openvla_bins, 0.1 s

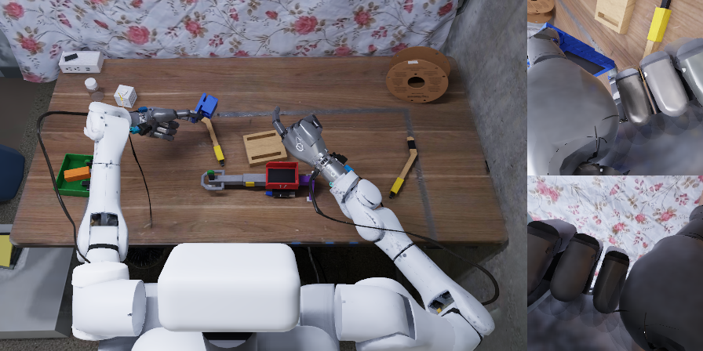R 81 -150 1206, 2 -71 70, 62 56 54, 86, tips -67 -113 235, -66 -216 236, -23 -145 131, -4 -146 130, 13 -153 123. L -205 -161 1326, 98 19 11, -14 14 98, 63, tips -68 138 220, -71 216 218, -29 158 121, -10 158 117, 5 162 110. Camera 1252, 0 -50 -87

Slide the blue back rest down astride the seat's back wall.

126 128 129 130 128 127 243 128 128 128 128 128 128 128 128 128 128 128 128 128 128 128 130 128 128 127 130 127 57 128 128 128 128 128 128 128 128 128 128 128 128 128 128 128
